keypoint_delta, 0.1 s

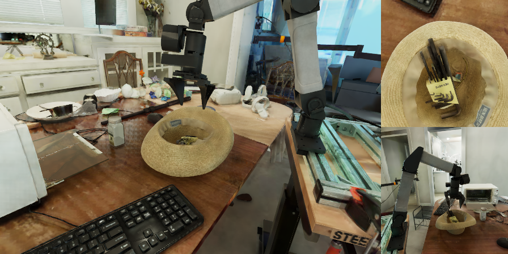R 19 205 633, -9 97 -25, -91 3 42, 74. Camera 389, 2 41 91, 100 -5 0

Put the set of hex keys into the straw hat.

R497490500489504504498498501
